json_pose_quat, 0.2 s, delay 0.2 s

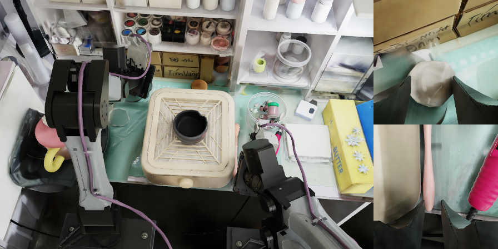R 164 -113 21, 61 20 -77, 2 -97 -24, 22. L 462 189 19, 76 -28 -59, -36 -93 -1, 53. Camera -199 -4 863, 53 4 -85, 8 -100 0
{"right": {"position": [0.164, -0.113, 0.021], "rotation": [0.119, -0.939, 0.031, -0.321], "gripper": 0.022}, "left": {"position": [0.462, 0.189, 0.019], "rotation": [0.076, 0.876, -0.165, 0.447], "gripper": 0.053}}

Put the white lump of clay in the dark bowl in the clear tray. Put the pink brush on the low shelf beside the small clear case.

{"right": {"position": [0.155, -0.108, 0.016], "rotation": [0.123, -0.938, 0.034, -0.321]}, "left": {"position": [0.461, 0.192, 0.053], "rotation": [0.068, 0.876, -0.162, 0.449], "gripper": 0.012}}
